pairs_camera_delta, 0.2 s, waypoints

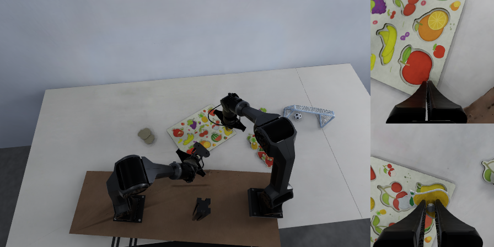R 213 11 1017, 12 38 92, 79 52 -32, 11. L 31 172 987, 8 -1 100, 74 67 -5, 0. Camera 976, -1 -46 -89

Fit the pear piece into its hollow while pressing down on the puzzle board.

R: position x=-4 y=+6 z=+4 rotation rx=+0.7 ry=+1.3 rz=+1.4 grip=-11 | L: position x=-10 y=+8 z=+7 rotation rx=-1.3 ry=-1.6 rz=+0.1
